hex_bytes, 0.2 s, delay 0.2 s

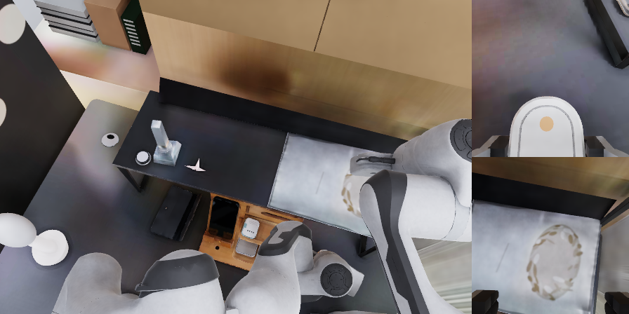R 344 700 296, 2 97 23, 100 0 -10, 78. L 271 1066 169, 15 95 28, 87 1 -49, 48. Camera 1133, 1 90 43, 100 -1 0

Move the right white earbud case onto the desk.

8008008008008008000007B68148717F38088046FD
